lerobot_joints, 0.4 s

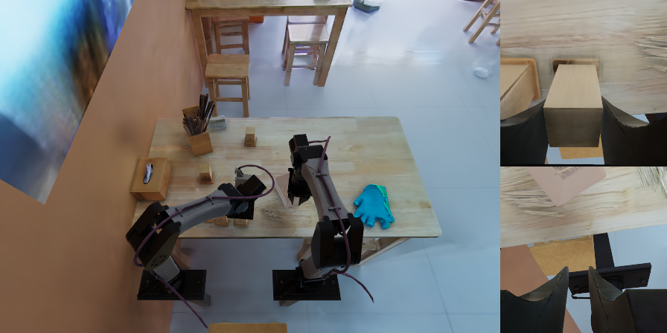R joints 7 89 78 -76 2 17, 243 -195 153, 5 -2 -100, -17 -99 1, 20. L joints -49 96 62 -41 -14 -41, 230 -2 58, 36 -4 -93, -9 -100 1, 43. Camera -126 -45 990, 52 1 -86, 0 -100 -1
{"right_j1.pos": 6.8, "right_j2.pos": 88.9, "right_j3.pos": 78.1, "right_j4.pos": -76.2, "right_j5.pos": 1.6, "right_j6.pos": 16.6, "right_grip.pos": 23, "left_j1.pos": -48.6, "left_j2.pos": 95.8, "left_j3.pos": 62.3, "left_j4.pos": -40.6, "left_j5.pos": -14.2, "left_j6.pos": -41.5, "left_grip.pos": 49}

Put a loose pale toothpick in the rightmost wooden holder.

{"right_j1.pos": 6.8, "right_j2.pos": 88.9, "right_j3.pos": 78.1, "right_j4.pos": -76.2, "right_j5.pos": 1.6, "right_j6.pos": 16.6, "right_grip.pos": 23, "left_j1.pos": -48.6, "left_j2.pos": 95.9, "left_j3.pos": 63.7, "left_j4.pos": -41.7, "left_j5.pos": -14.3, "left_j6.pos": -41.6, "left_grip.pos": 63}
